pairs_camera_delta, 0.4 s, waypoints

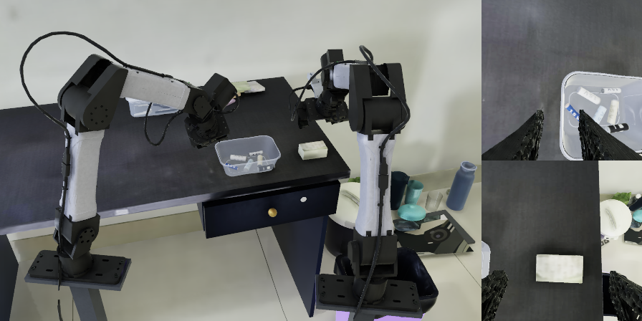R 212 -108 1327, -14 37 92, 97 -14 20, 94. L -79 -56 1274, 7 29 95, 94 -35 4, 36. Camera 819, 0 -80 -60

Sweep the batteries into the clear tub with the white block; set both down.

R: position x=+0 y=+3 z=+3 rotation rx=-0.4 ry=+0.1 rz=-0.1 grip=+1 | L: position x=+1 y=-4 z=-2 rotation rx=+0.3 ry=+0.4 rz=+0.0 grip=+1
